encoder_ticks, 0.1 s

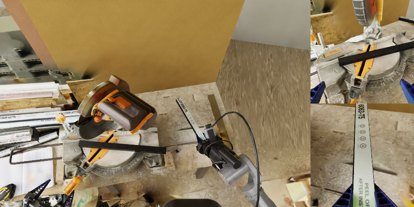R joints -23 -40 17 -116 -31 56 -74, 506 -154 115, 76 35 -54, 41 -91 -1, 27. L joints 85 57 48 -124 10 -42 31, 243 416 269, 90 -37 -25, -38 -92 0, 103. Camera 67 56 1196, 50 0 -87, -1 -100 -1
1790,1595,2242,727,1693,2689,1206,27,3016,2702,2596,641,2163,1574,2403,103

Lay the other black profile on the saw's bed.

1787,1533,2233,670,1586,2690,1154,16,3016,2702,2596,641,2163,1574,2403,103
